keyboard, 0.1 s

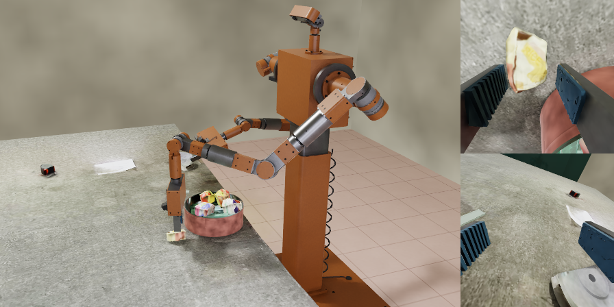R -183 774 2128, -88 33 -33, -43 -27 86, 88. L -181 831 1558, 1 100 0, 2 0 100, 47. Camera 888, 0 34 94, 100 0 0

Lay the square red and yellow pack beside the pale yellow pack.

L> r16 w2 e1 j1
